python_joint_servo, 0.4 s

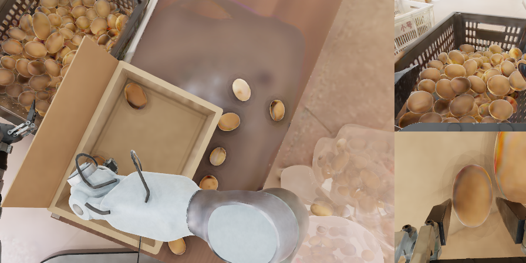R joints -133 -74 76 113 -28 19 -36, 351 3 33, 9 15 -98, -56 83 7, 52. L joints 77 -78 -31 -114 -11 24 6, 543 207 103, 95 -16 -27, -16 -99 0, 101. Camera 437 -155 1000, 2 -12 -99, 0 -99 12
right.servo_j([-2.326, -1.296, 1.328, 1.970, -0.481, 0.328, -0.637])
right.gripper.move(0.052)
left.servo_j([1.349, -1.353, -0.545, -1.998, -0.184, 0.423, 0.098])
left.gripper.move(0.101)

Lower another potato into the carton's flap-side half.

right.servo_j([-2.148, -1.150, 1.364, 2.039, -0.413, 0.485, -0.643])
